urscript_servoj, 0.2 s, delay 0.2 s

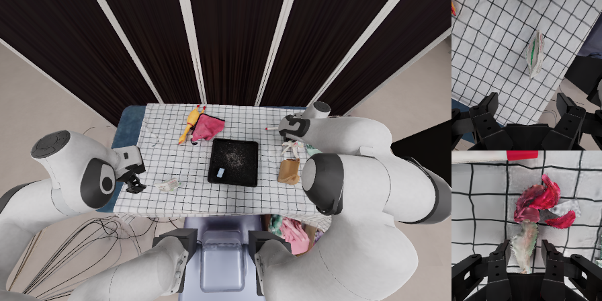R joints -4 35 -10 -111 9 145 -66, 599 -402 39, 0 -1 -100, 2 -100 1, 40. L joints 22 -40 -7 -161 -6 121 37, 309 331 263, 0 0 -100, -89 -46 0, 75. Camera 194 -15 852, 38 1 -92, 3 -100 0
servoj([-0.0719, 0.6095, -0.1713, -1.9413, 0.1652, 2.5368, -1.1581]) # right
rq_move(135) # right
servoj([0.3831, -0.6984, -0.1204, -2.8141, -0.0981, 2.1146, 0.6476]) # left
rq_move(31) # left

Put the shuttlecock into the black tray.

servoj([-0.0830, 0.6399, -0.1604, -1.9138, 0.1708, 2.5409, -1.1682]) # right
rq_move(30) # left
